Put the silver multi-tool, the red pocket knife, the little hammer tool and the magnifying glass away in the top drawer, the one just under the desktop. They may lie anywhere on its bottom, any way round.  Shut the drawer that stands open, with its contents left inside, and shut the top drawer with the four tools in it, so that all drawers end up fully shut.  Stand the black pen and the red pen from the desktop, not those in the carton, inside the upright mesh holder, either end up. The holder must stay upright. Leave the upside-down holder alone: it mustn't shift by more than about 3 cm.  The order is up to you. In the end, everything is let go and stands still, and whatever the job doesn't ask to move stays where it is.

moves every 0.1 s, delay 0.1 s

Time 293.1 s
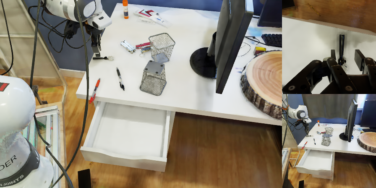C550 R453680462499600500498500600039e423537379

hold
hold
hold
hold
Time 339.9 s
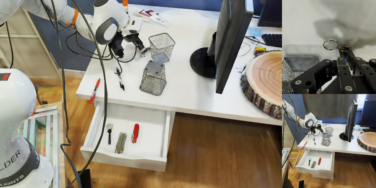C550 R507687476547585522458500591011e410572391

R454462481499499500490
R443449465498498501490
R437439451498497503490
R441442430496495505490
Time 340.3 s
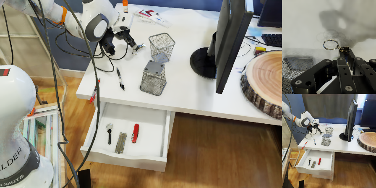C550 R496682475548585522455502589011e402567389

R447449414493492507490
R460462399491488508490
R470472392490485509490
R480480389490483510490
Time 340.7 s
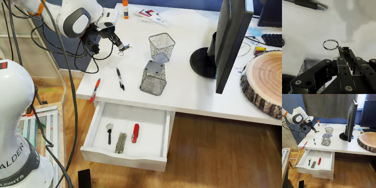C550 R482672456543589518449507585011e394547379

R484484391491481511490
R492485395492480512490
R499484400494480512490
R509481405495480512490
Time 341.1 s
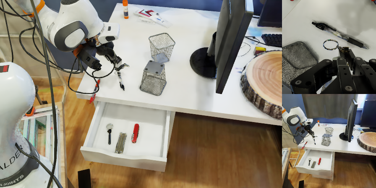C550 R479673426531594511435513575011e407529370

R516479408497479511490
R525479413498480510490
R531479415499480509490
R538485418499480507490
